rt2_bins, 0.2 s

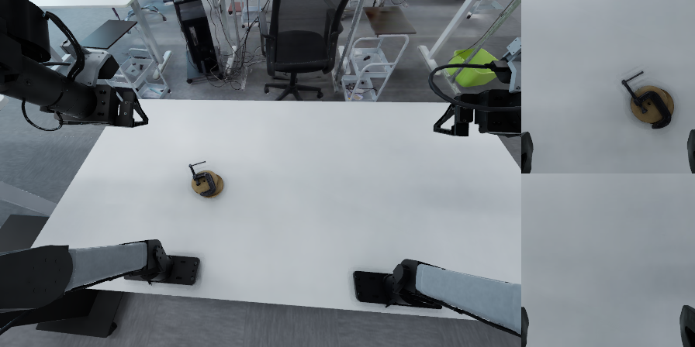R 275 -355 318, 48 1 -88, 0 -100 -1, 98. L 269 350 319, 47 0 -88, -2 -100 0, 98. Camera -27 9 620, 50 8 -86, 8 -100 -4

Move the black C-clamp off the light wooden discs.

0 128 128 128 128 128 128 0 128 126 121 126 131 133 0
